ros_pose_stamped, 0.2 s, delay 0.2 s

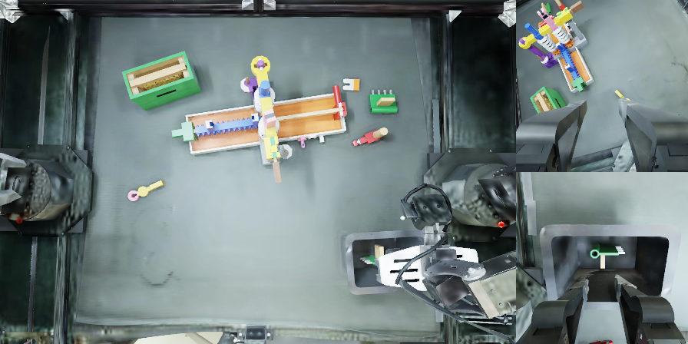R -121 -268 127, -2 0 -100, -7 100 0, 29. L 11 308 320, 0 -68 -73, -92 28 -27, 32. Camera -5 -7 717, 7 1 -100, 1 -100 0
right_pose: {position: {x: -0.1214, y: -0.2678, z: 0.1265}, orientation: {x: 0.037, y: -0.999, z: -0.001, w: 0.009}}
right_gripper: {position: 0.0294}
left_pose: {position: {x: 0.0112, y: 0.3085, z: 0.3203}, orientation: {x: 0.514, y: -0.776, z: 0.306, w: 0.202}}
left_gripper: {position: 0.0317}

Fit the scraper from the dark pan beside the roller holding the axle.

right_pose: {position: {x: -0.1205, y: -0.2677, z: 0.1169}, orientation: {x: 0.036, y: -0.999, z: -0.001, w: 0.003}}
right_gripper: {position: 0.0284}
left_pose: {position: {x: 0.0112, y: 0.3086, z: 0.3202}, orientation: {x: 0.514, y: -0.775, z: 0.306, w: 0.202}}
left_gripper: {position: 0.0319}
